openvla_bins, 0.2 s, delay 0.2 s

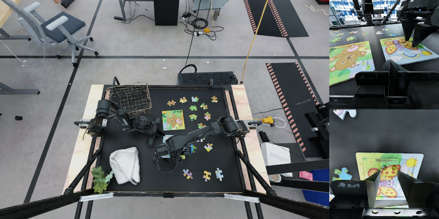R 59 261 858, 1 42 91, -100 -7 4, 39. L -9 172 907, 90 37 22, -27 88 -39, 0. Camera 910, 0 -42 -91

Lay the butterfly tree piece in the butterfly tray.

128 127 127 128 128 128 172 128 128 128 128 128 128 0
